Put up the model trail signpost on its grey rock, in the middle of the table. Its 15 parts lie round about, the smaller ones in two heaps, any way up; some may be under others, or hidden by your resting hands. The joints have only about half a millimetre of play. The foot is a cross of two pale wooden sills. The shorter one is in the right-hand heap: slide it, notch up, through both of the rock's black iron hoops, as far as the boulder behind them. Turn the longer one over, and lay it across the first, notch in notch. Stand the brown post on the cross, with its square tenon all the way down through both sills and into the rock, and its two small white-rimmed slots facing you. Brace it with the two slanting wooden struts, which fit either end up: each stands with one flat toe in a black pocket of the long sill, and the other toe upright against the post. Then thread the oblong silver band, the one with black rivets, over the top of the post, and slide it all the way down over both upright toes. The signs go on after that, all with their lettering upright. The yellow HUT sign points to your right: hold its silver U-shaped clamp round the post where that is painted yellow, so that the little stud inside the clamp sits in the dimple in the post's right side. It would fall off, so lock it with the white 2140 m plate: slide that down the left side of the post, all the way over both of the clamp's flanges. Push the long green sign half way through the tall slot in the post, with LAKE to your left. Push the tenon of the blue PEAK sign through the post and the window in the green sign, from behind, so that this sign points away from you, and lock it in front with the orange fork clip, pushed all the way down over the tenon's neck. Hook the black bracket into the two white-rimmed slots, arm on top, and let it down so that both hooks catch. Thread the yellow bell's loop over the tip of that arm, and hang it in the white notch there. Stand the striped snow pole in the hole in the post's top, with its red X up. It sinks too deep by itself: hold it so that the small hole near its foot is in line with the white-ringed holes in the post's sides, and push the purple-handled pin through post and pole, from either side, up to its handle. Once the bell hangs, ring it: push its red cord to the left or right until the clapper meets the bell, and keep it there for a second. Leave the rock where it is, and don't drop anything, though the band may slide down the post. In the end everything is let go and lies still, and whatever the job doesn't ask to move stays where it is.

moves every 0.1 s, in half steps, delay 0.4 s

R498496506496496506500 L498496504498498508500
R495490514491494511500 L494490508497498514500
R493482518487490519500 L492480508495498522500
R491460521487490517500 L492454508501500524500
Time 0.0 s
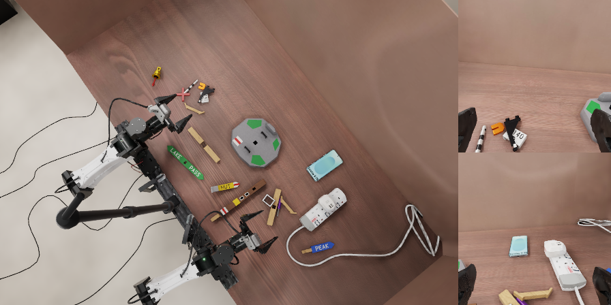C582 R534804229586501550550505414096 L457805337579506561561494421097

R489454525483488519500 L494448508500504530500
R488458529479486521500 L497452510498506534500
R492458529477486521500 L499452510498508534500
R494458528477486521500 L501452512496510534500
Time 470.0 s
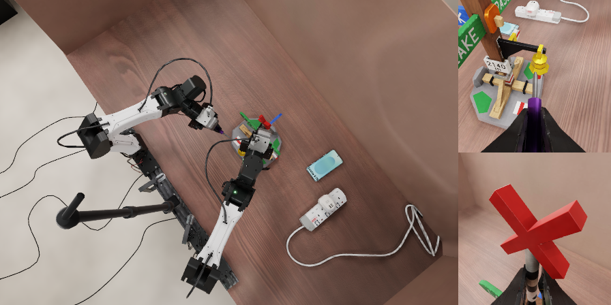C582 R526770310531525592595499468009 L491799312572554456446503416011

L504438532511498481490
L503450522509500483490
L503452518509500485490
L501452514509502485490
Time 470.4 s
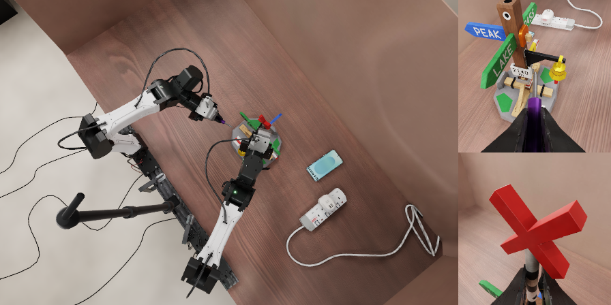C582 R526770310531525592595499468009 L492791319576552462451509413011

L501450516509500483490
L501450516509500483490
L501450514509500483490
L501446514511500483490
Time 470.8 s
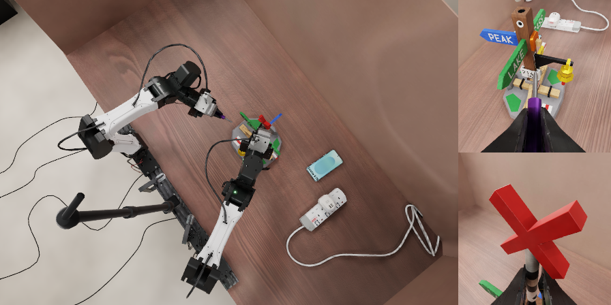C582 R526770310531525592595499468009 L492787322578551465453512412011

L499448512509500483490
L498454508509502485490
L498458506509502485490
L500458504509504485490
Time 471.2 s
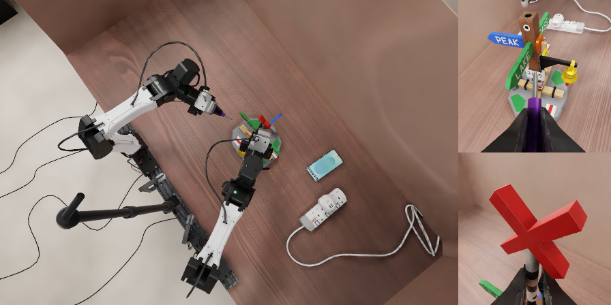C582 R526770310531525592595499468009 L492785323579551467455513412011

L500458504509502485490
L500460504507502486490
L500466502505502488490
L500472498505504490490
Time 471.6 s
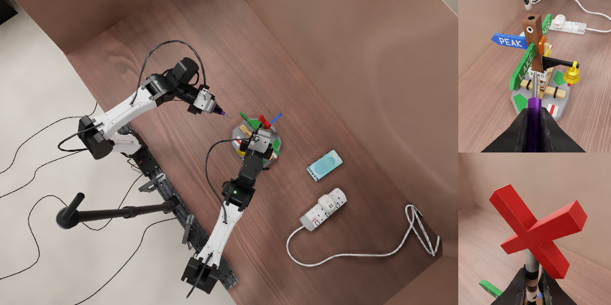C582 R526770310531525592595499468009 L492784324580551468455514412011

L500478496504504492490
L500488496502504494490
L500494498
hold
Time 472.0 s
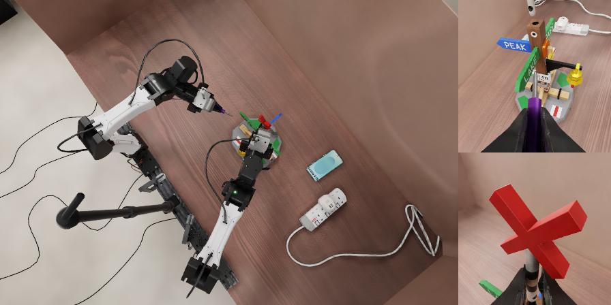C582 R526770310531525592595499468009 L492781325581549469456518412011

hold
hold
hold
R500502498
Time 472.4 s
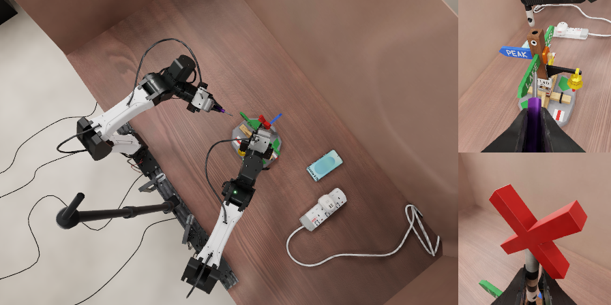C582 R526770310531525592595499468009 L492779325583547468455520413011

R500504496
R500508496
R498512496
R498512498
R498510498
R498508498
R498508498
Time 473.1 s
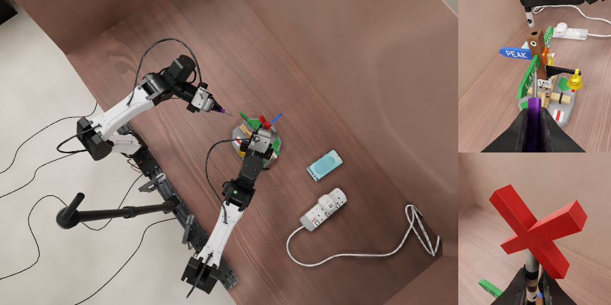C582 R526771310531526592595500468009 L492779325583546468455520413011

R498504498
R498504498
R498506498
R498506498
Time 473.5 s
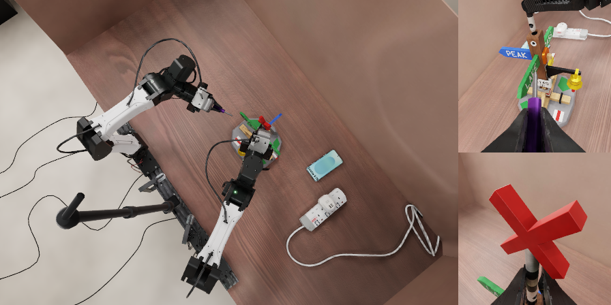C582 R526772309531526592595500468009 L492779325583546468455520413011

hold
R498502498
hold
R498502498
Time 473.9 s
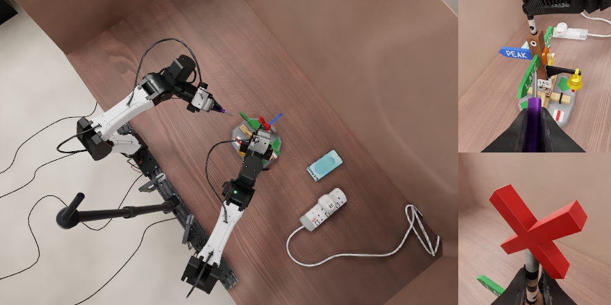C582 R526773309531526592595500468009 L492779325583546468455520413011

R498502498
R498504500
R498504498
R498504498
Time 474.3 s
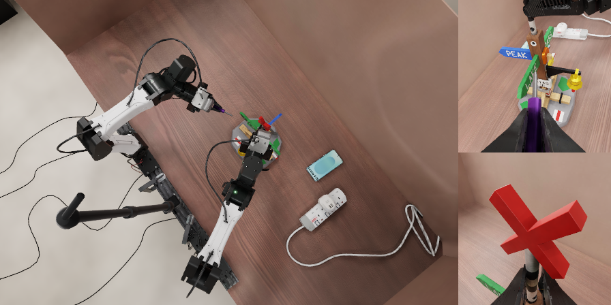C582 R526774309531526592595500468009 L492779325583546468455520413011

R498504498
hold
hold
hold
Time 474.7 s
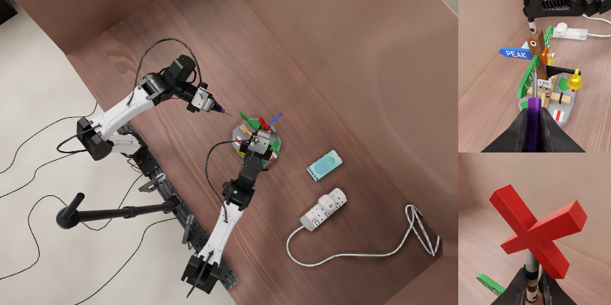C582 R526774309531526592595500468009 L492779325583546468455520413011

hold
hold
hold
hold
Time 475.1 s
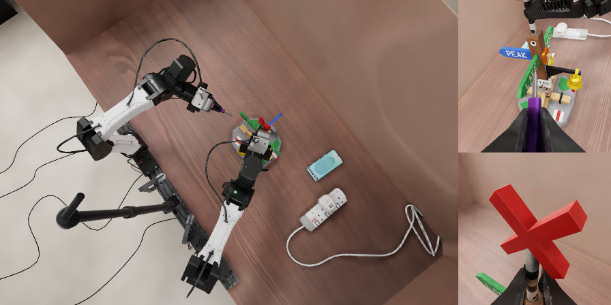C582 R526775309531526592595500468009 L492779325583546468455520413011

hold
hold
hold
hold
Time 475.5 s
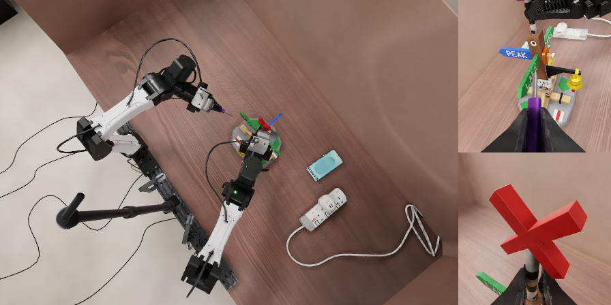C582 R526775309531526592595500468009 L492779325583546468455520413011

R500502502
R500504502502500502492
R500508502
R500512500
R500514500
R500516502
R500518502
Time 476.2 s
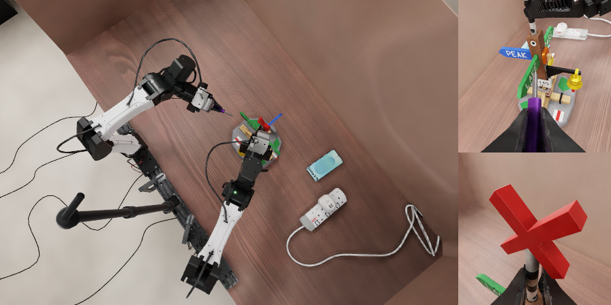C582 R526775309531524592595499468009 L492779325583546468455520413011

R500520502
R500520502
R502520502
R502518502
